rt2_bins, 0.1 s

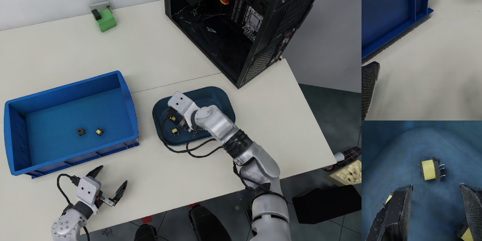R 401 -80 38, 44 38 -81, 65 -76 -1, 36. L 275 152 42, 65 -63 -42, -69 -73 3, 82. Camera 118 -9 761, 35 -9 -93, -25 -97 0

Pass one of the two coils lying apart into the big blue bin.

0 129 129 126 128 128 128 147 128 128 128 128 128 128 0
